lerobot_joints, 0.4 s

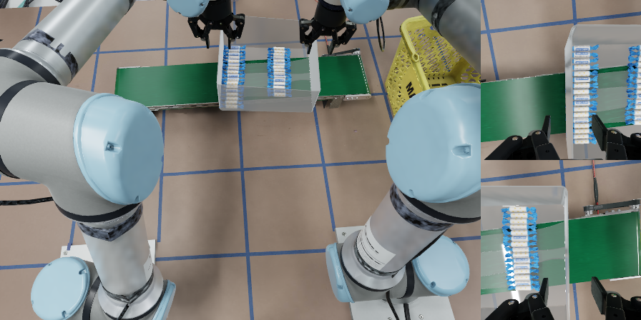R joints 91 -77 94 -108 -91 7, 568 -228 202, 0 0 -100, -11 -99 0, 57. L joints -108 -115 -77 -77 90 -12, 597 45 212, 0 0 -100, -11 -99 0, 56. Camera -38 20 897, 39 -2 -92, -6 -100 -1
{"right_j1.pos": 91.1, "right_j2.pos": -76.7, "right_j3.pos": 94.4, "right_j4.pos": -108.2, "right_j5.pos": -90.5, "right_j6.pos": 7.4, "right_grip.pos": 64, "left_j1.pos": -107.5, "left_j2.pos": -115.2, "left_j3.pos": -76.6, "left_j4.pos": -77.3, "left_j5.pos": 90.3, "left_j6.pos": -12.3, "left_grip.pos": 62}

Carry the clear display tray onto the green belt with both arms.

{"right_j1.pos": 91.1, "right_j2.pos": -77.8, "right_j3.pos": 91.2, "right_j4.pos": -103.8, "right_j5.pos": -90.5, "right_j6.pos": 7.4, "right_grip.pos": 68, "left_j1.pos": -107.6, "left_j2.pos": -114.2, "left_j3.pos": -73.2, "left_j4.pos": -81.3, "left_j5.pos": 90.4, "left_j6.pos": -12.3, "left_grip.pos": 68}
